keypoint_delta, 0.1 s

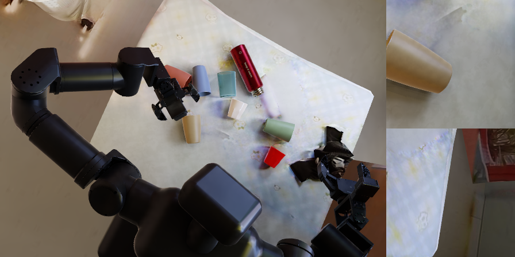R 482 1156 -11, 15 59 79, 98 3 -21, 82. L -36 1229 138, 28 89 -35, -86 7 -50, 82. Camera 1366, 0 100 7, 100 0 0

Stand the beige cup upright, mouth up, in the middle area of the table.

R500500500504500499496500501 L514508500482500503492503483
